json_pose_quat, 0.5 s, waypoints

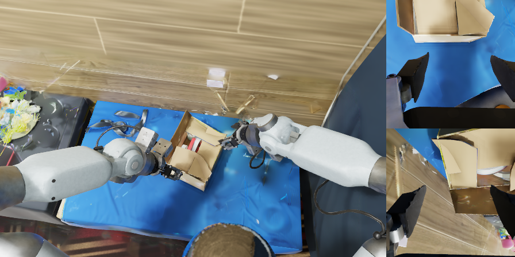R 560 -33 198, 39 40 -83, -81 58 -11, 69. L 407 137 201, 27 -35 -90, -42 -88 22, 70. Camera 42 53 1181, 47 3 -88, 10 -99 2
{"right": {"position": [0.560, -0.033, 0.198], "rotation": [0.280, -0.450, 0.844, 0.086], "gripper": 0.069}, "left": {"position": [0.407, 0.137, 0.201], "rotation": [0.147, 0.955, -0.193, 0.170], "gripper": 0.070}}

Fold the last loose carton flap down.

{"right": {"position": [0.554, -0.045, 0.203], "rotation": [0.279, -0.452, 0.843, 0.084], "gripper": 0.070}, "left": {"position": [0.407, 0.137, 0.202]}}
